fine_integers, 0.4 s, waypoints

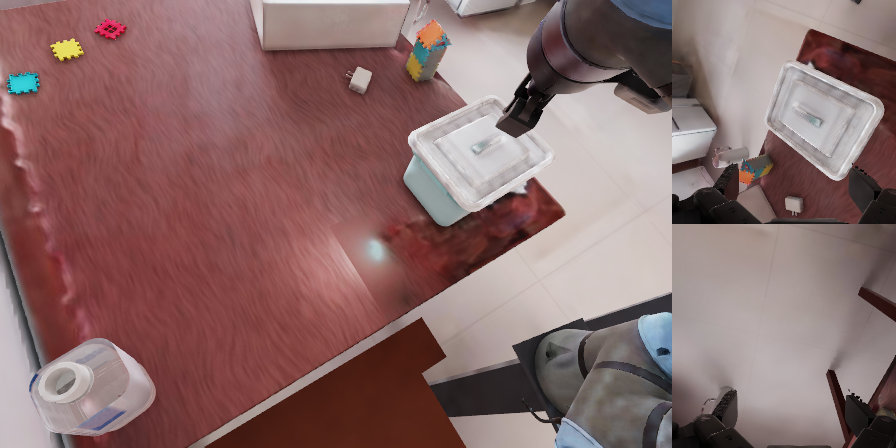R 451 -291 430, 36 12 -93, -38 92 -3, 88. L 357 442 379, 41 -49 -77, -49 59 -64, 88. Camera 105 848 686, 38 -30 -88, -34 -93 17
45102,-29106,42968,-5460,27056,624,8760,35715,44170,37911,-9380,25880,-9424,8760

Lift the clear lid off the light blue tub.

53735,-11889,37876,-12639,26144,1058,8760,35735,44179,37905,-9380,25888,-9429,8760
